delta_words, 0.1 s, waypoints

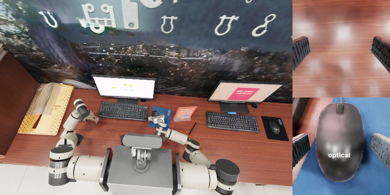R 97 1288 579, -10 82 56, 99 0 17, 76. L -432 1207 489, 1 100 -2, 99 -1 -11, 76. Camera 1308, 1 86 52, 100 -1 0

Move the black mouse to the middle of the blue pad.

R right 1 down 2 tipaway 0
